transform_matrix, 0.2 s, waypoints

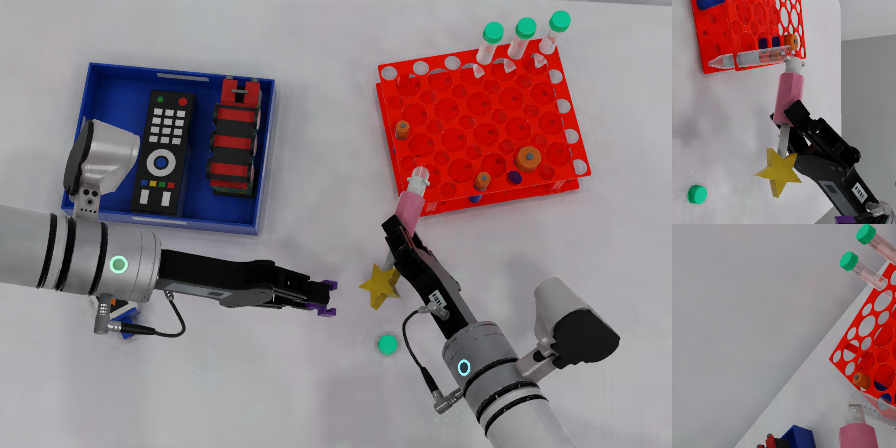R 385 -35 125, 81 37 -45, -19 -55 -81, 24. L 310 54 207, -8 -89 -46, 1 -46 89, 19. Camera 172 31 932, 27 0 -96, 0 -100 0
right matrix: 0.547 -0.193 0.815 0.385 -0.746 -0.554 0.369 -0.035 0.380 -0.810 -0.447 0.125; gripper: 0.024
left matrix: 0.997 0.006 -0.076 0.310 -0.065 -0.458 -0.887 0.054 -0.040 0.889 -0.456 0.207; gripper: 0.019

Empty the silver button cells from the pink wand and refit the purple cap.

right matrix: 0.584 -0.283 0.761 0.389 -0.760 -0.519 0.391 -0.035 0.284 -0.807 -0.518 0.134; gripper: 0.000
left matrix: 0.997 0.007 -0.077 0.310 -0.065 -0.458 -0.887 0.054 -0.042 0.889 -0.456 0.207; gripper: 0.007
